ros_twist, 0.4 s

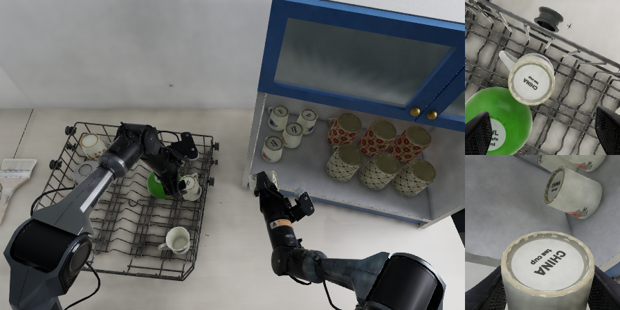R 348 -145 163, 96 7 -28, -23 -44 -87, 59. L 383 92 144, 6 -26 -97, -95 -31 2, 82. Camera 11 -2 871, 52 -7 -85, -6 -100 4

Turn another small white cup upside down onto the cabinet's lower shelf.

right_twist: {linear: {x: 0.045, y: -0.076, z: 0.006}, angular: {x: -0.72, y: -0.05, z: -0.07}}
right_gripper: {position: 0.041}
left_twist: {linear: {x: -0.001, y: -0.001, z: -0.003}, angular: {x: -0.01, y: 0.01, z: 0.00}}
left_gripper: {position: 0.083}
